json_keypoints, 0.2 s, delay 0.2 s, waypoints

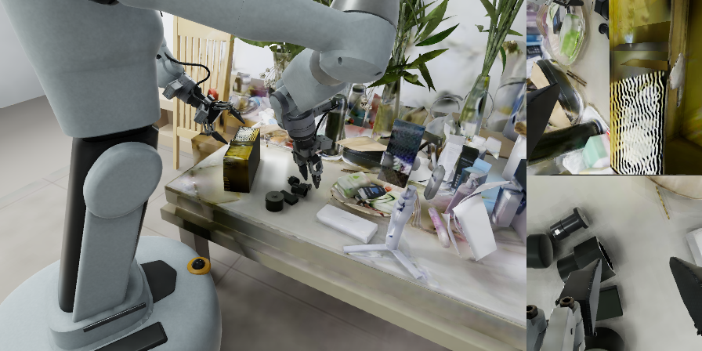R 480 -67 72, 27 1 -96, 6 -100 1, 50. L 356 183 151, 50 -64 -59, -48 37 -80, 98. Camera -49 -720 631, 41 73 -54, 87 -49 0
{"right": {"points": [448.6, -67.9, 188.0, 478.5, -31.8, 72.1, 482.5, -101.7, 72.5]}, "left": {"points": [296.8, 259.4, 221.4, 328.1, 204.8, 103.4, 384.2, 161.1, 197.6]}}

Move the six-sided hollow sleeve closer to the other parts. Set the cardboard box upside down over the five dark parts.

{"right": {"points": [454.1, -93.6, 183.8, 493.2, -67.4, 68.0, 475.6, -135.6, 68.0]}, "left": {"points": [320.1, 239.7, 247.7, 322.1, 205.8, 118.3, 397.1, 147.4, 188.9]}}
